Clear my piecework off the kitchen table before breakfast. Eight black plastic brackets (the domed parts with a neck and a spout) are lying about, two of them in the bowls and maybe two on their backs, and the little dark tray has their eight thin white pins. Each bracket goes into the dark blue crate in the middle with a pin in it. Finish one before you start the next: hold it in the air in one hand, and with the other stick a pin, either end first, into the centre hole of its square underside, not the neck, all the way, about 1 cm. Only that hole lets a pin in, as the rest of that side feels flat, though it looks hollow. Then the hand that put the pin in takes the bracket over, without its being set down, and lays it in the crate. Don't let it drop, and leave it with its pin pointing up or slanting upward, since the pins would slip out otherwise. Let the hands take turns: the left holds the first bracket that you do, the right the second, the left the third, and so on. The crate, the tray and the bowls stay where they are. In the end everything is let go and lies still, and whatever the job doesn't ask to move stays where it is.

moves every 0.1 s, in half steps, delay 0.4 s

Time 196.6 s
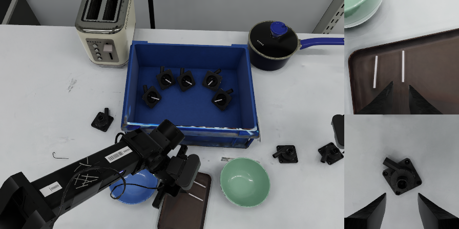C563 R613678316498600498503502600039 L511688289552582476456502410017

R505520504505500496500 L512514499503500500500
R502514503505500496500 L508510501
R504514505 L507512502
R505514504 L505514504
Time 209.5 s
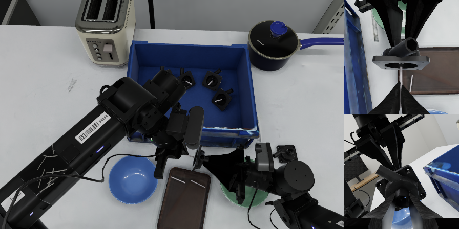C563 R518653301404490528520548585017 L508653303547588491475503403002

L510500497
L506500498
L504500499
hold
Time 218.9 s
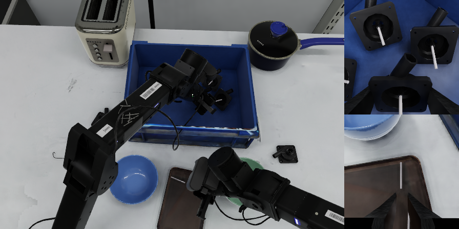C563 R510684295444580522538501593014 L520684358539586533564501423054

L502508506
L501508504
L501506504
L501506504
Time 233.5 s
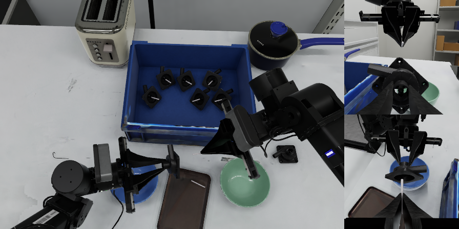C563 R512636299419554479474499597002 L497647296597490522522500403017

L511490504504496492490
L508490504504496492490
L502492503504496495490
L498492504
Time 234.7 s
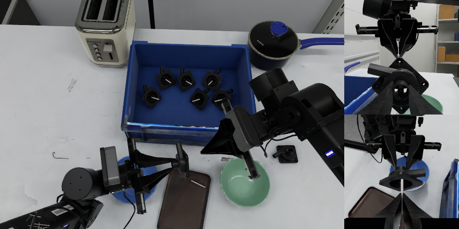C563 R512636299418554479474499597002 L501644296595481523524502403017

R503518500506500481499 L500500500589482518490
R504528502506500475499 L500500500610478523490
R505532504505500476499 L500500500601480522490
R504530502504500479499 L500502500583484518490
R498522501506500481499 L502502499547500512490
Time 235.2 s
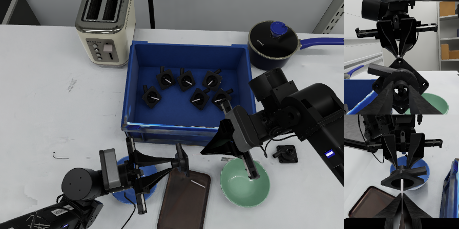C563 R512637299420556479474499596002 L501644296595480523527518405017

R496518501506500481499 L502504499517514510490
R494518502506500481499 L502504499504520509490
R493516500504500482499 L502508496498526511490
R492510499504502485499 L501506494497530512490
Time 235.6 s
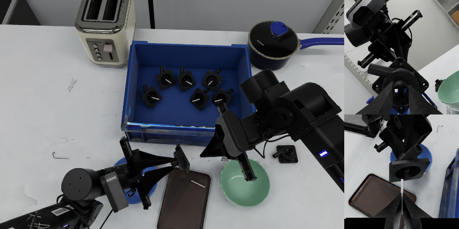C563 R512641298428566480472499596002 L501642295595478521530569434017

R496506501502502489499 L501506494494522509490
R501506504502502493499 L501508494495510506490
R502506503 L500506497497504502490
R501506502 L500504500
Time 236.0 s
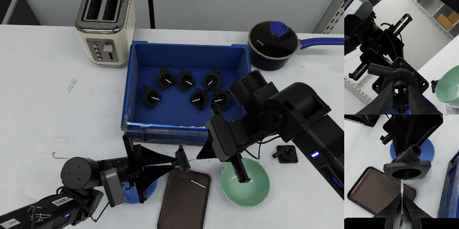C563 R510644298435573481471499596002 L501642295598482508518574436017

R501506502
R502504503
R500502503
hold
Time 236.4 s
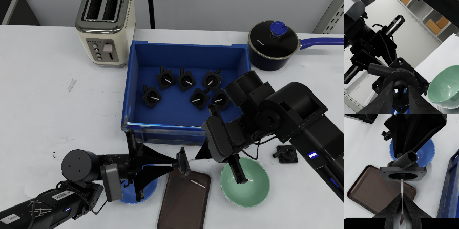C563 R510644298437575482472499596002 L502642295599485501512574434017

hold
hold
hold
R499500498
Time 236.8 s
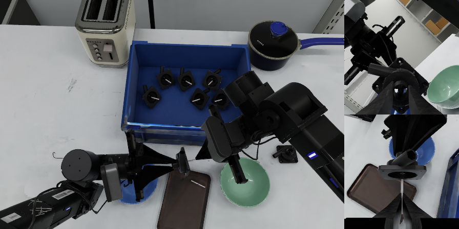C563 R510644298437576483472499596002 L502642295599485501512574434017

R496498498
R496498498
hold
hold
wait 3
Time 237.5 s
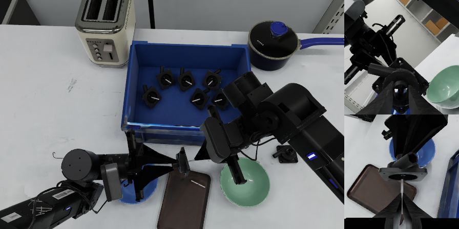C563 R509644298438576483472499596002 L502643295599485501511574433017

hold
hold
R498502501
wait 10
R499502498
hold
hold
hold
hold
hold
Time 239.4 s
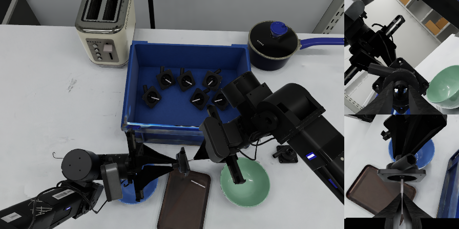C563 R509644298438576483472499596002 L502643295599485501511574433017

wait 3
R496498498
R490496497
R488496497
R485496496
R482496496
R481494494
R481494494498496507499
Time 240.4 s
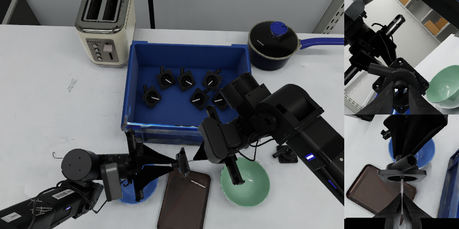C563 R509645298438577483473499596002 L502643295599486500511573433017

R481494494498496507499
R481494494498496507499
R482494493498496507499
R482494493498496507499
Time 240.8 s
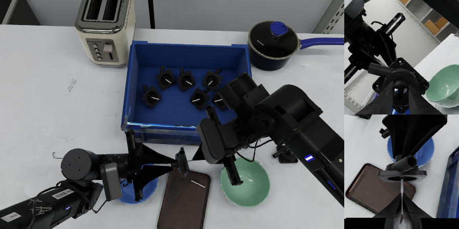C563 R508645298440578485474499596002 L501643295599486501511573433017

R482494493499496508499
R482494493499496508499
R482494493499494508499
R482492493498494507499
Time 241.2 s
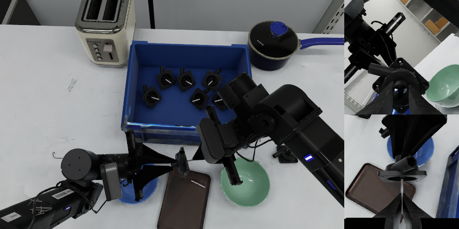C563 R508645298440579485474499597002 L501643295599486501511573433017

R482492493496496508499
R482494493497496510499
R482494493497494510499
R482492493497494510499
R488494494497496510499
R494494495497496510499
R498494497499494508499
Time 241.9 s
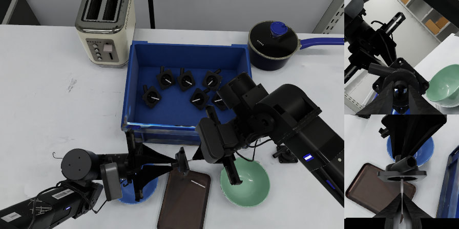C563 R508645298440579485474499597002 L501643295599486501511573433017

R500496497498496507499
R504496499499496506499
R507498500
R507500500
R507500500
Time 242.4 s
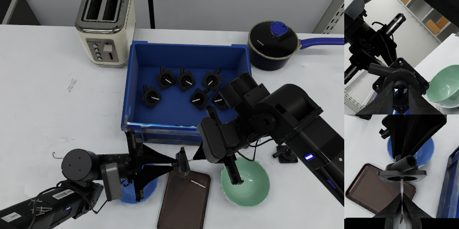C563 R509645298439578484473499596002 L502643295599486501512573433017

R506498501 L499506498
R504498499 L500506497
R504498499 L500506497
R506498501 L499506498
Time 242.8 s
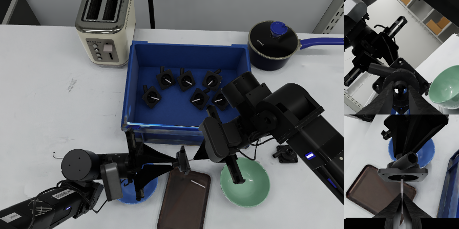C563 R509645298438576483472499596002 L502642295599485501512574434017

R504500499
R504498499
hold
hold
hold
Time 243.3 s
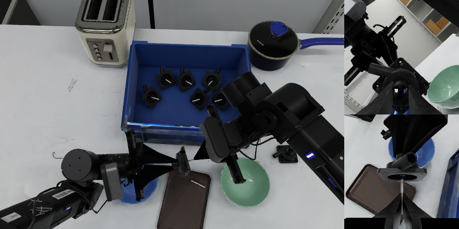C563 R509645298438576483472499596002 L502642295599485501512574433017

hold
R499500498
R497500500
hold
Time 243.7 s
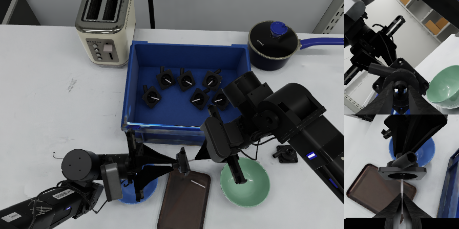C563 R510644298438576483472499596002 L502643295599485501511574433017

R494500499
R496500501
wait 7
R494502499
R489502498
R488500497
R490498497
R492498499
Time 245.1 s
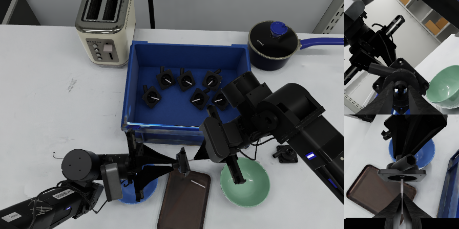C563 R509644298438576483472499596002 L502643295599486501511574433017

R492500499
R494500499
hold
hold
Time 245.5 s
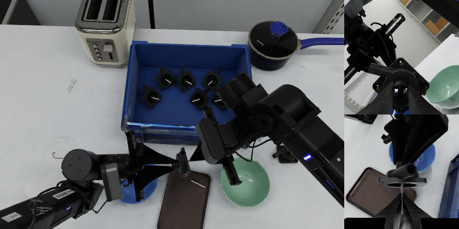C563 R507644297437576482472499596002 L502643295599485501511574433017

hold
R497500500500500500540
R497500500498500501540
R500500500498500501540
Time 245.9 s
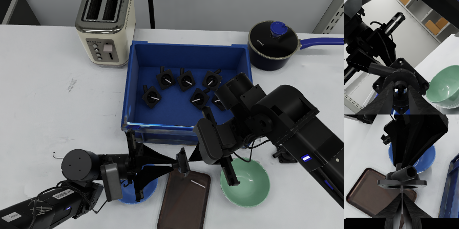C563 R506644297438576483472499596002 L502643295599486501511574433017

R502500499500500500533
R502500499500500500520
R503500500500500500508
hold
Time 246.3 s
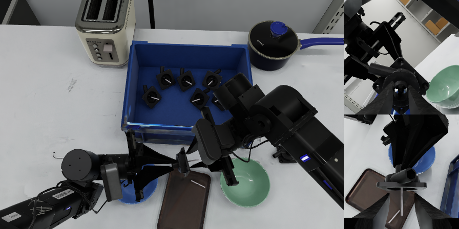C563 R506644297438576483472499596037 L502643295599486501511574433017

hold
hold
R502504499496500515509
R500506497494500529509
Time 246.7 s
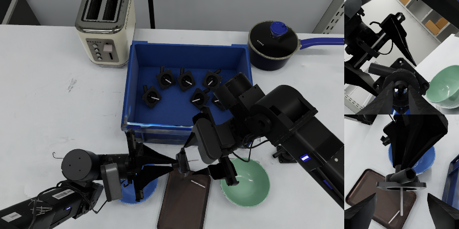C563 R506644297438576483472499596063 L502643295599486501511574433017

R490502500493500538505
R481498502496500541500
R477494500496500541500
R477490500496500541500
R480488500494500542500
R483488500494500542500
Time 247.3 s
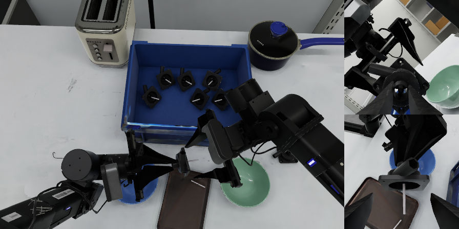C563 R506646296426564480473499596071 L502643295599486501511574433017

R487488502495500534500
R487488502498500527500
R492492503498500514460
R497494502499502506460
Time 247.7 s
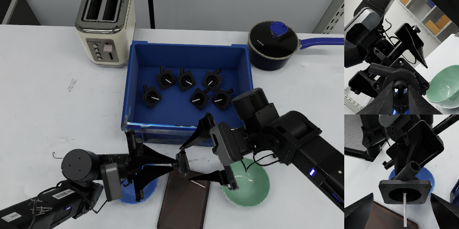C563 R504645296412542478474497596071 L502643295599485501511574433017

R500496503501502502460
R498496501500500500460
R498498501500500500460
R498498501500500500460
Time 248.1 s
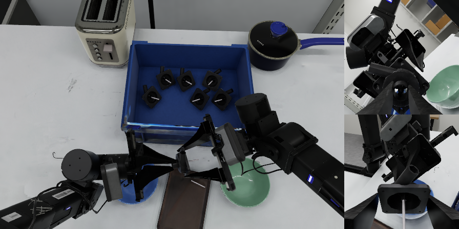C563 R502644296407529477474495597056 L502643295599486501511574433017

hold
hold
hold
hold
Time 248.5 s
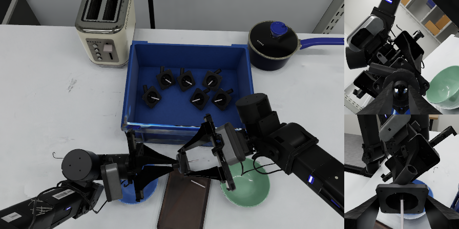C563 R502644296407529477475495597053 L502643295599485500511574433017

L501500502498500501525
L500500500498500501525
L502500499500500500519
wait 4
R515500504 L486502498
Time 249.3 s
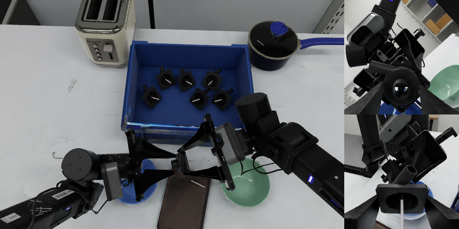C563 R502643296407529477475495597053 L502643295599486502512573433040

R528500507 L474504499
R530488517500504497490 L476508498496500505500
R528476524498506494490 L483512498493500508500
R518480547496512485490 L494524499486498518500
R508494564493518478490 L500532500480496527500
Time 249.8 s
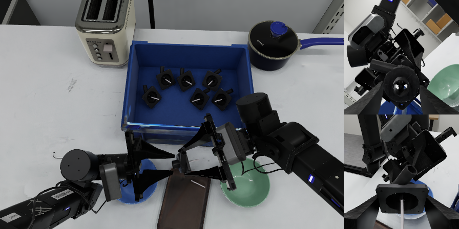C563 R503643296407528477475495597053 L500643295599485502512574433040

R504506559493518478490 L504534502481496524500
R500514560493518478490 L507540502481494524500
R496518568493520478490 L511538502482494526500
R495520566493520478490 L511534502484494525500
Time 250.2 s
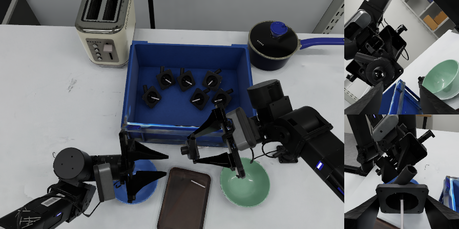C563 R507639304407532482480496598053 L497645295600492504508571430040

R495524566493520478490 L513540500482494526495
R494530569494520475490 L516540501482494526495
R495532564493520478490 L516536501484494525500
R496538561493520478490 L513538500484494525494
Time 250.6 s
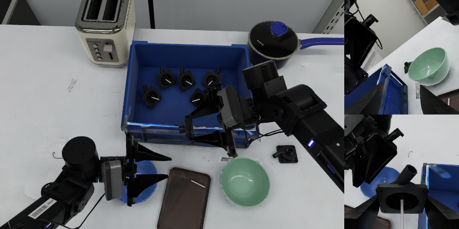C563 R506640317410544491491501600053 L499651296599509507500563423040

R494542562494520475490 L514538502484494525494
R496544558495520476490 L513534500485496524500
R496548555493520478490 L513534500484496525494
R496550558493520478490 L516536501484494525495
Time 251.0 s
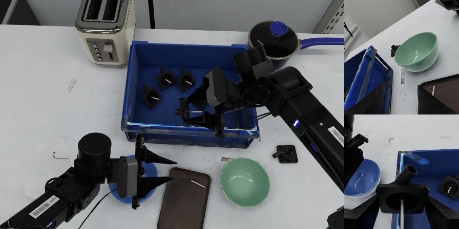C563 R505645330416555500503504600053 L502659296596526510494554416034

R495552554493520478490 L514534499484494522500
R496558548493520478490 L513532500482494523494
R494560549495522476490 L516530501482494523494
R495560544495520476490 L514530499484494522500
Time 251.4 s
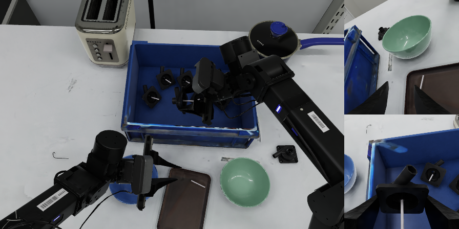C563 R503652341425565508515506599053 L505667296590542509489543410027

R496564538495520476490 L512530499482494523500
R495568534495520476490 L512528499482494523500
R494566532493520478490 L510526497482494523500
R499542518496514485490 L506514498490496513500
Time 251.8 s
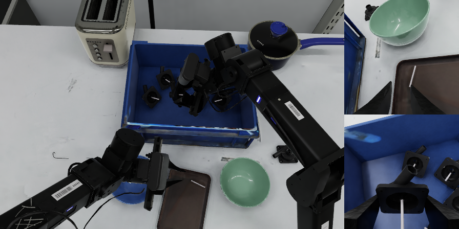C563 R501663351435575514527506596053 L507674296582557507486532406020

R503536510496514485490 L504510499490496513500
R501534512498514484490 L507510500488496514500
R498542511497514482490 L508512497486496515500
R499540506495512484490 L505512496488498514500
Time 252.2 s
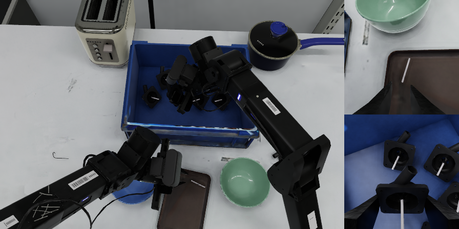C563 R500674357446583518538505593053 L509680296572569504486520403020

R502528506496510488490 L506508498492498509500
R504524505498508491490 L504506499493498508500
R504524505500506493490 L506506498493498508500
R502524506500506493490 L506506498493498508500
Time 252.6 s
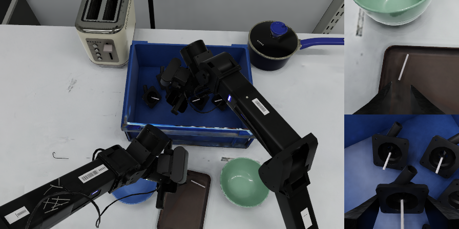C563 R499679359455587520544502590053 L509683296565576501487512402020

R501524504500506493490 L506506498493498508500
R501526504500506493490 L506506498493498508500
R501518504499504496490 L504504499495500504500
R502514503
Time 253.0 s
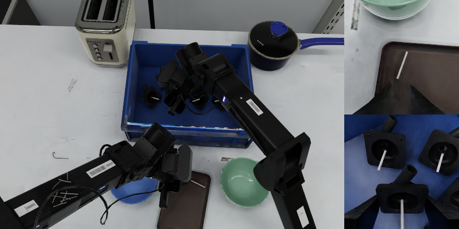C563 R499682360459589521548502588053 L510685296560580498488507401020

R504510502 L504496499
R505506504 L504496499
R505508504 L504496499
R506508501 L504498499
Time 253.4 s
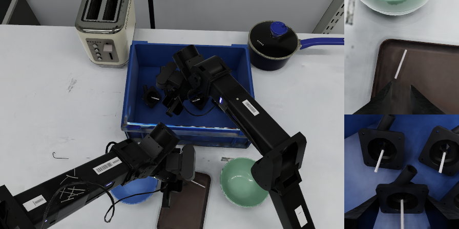C563 R498685360461589521550501587053 L510687296556583497489504401020

R506508501 L503498498
R504506502
hold
hold
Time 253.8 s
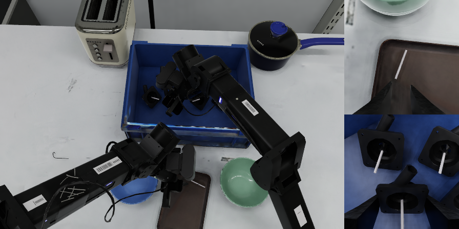C563 R498685360461589521550501587053 L510687296556583497489504401020

hold
hold
hold
hold
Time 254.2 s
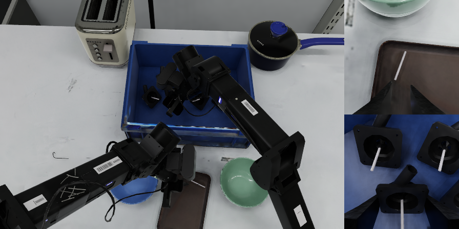C563 R499686360462590521550501586053 L510686296557582496489503401020

hold
R499500498500500500514
R500500500500500500512
R500500500500500500510
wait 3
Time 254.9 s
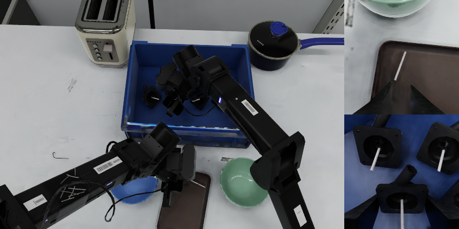C563 R499686360462590521550501586059 L510686296557582496488503401020

R506476495
R513452490
R534426482502492493494
R550408473506486488494
R571412462508476481489
R582424456509470478492
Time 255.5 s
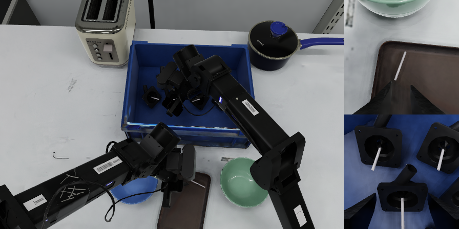C563 R499684360462590521550501586064 L510686296557582496488503401020

R582448459507470480489
R576466461504472482492
R568474464505474484495
R566476465504474485492
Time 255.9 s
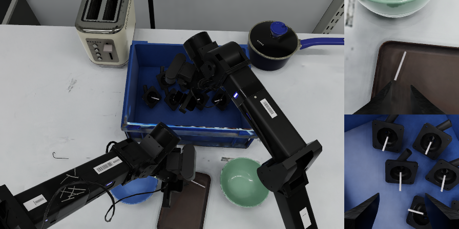C563 R508668355467592522542494591054 L510686296557582496488503401020

R566478465504474485493
R570480463502474486500
R568482461502474486500
R568484461502472486500
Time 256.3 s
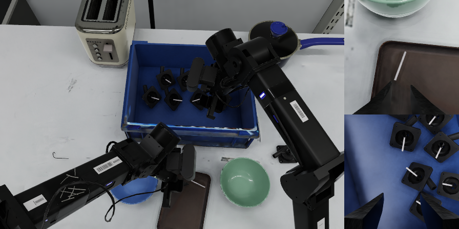C563 R522661348474595519526487596044 L510686296557582496488503401020

R568484461500472487500
R570486460499472488500
R572488459498472487500
R569490458498472487500
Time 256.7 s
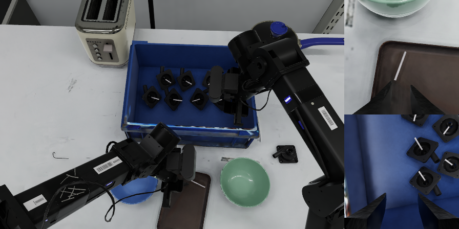C563 R534658341480596517510484598039 L510686296557582496488503401020

R569492458496472488500
R570492457497472490500
R570494457497472490500
R569498458494470489500
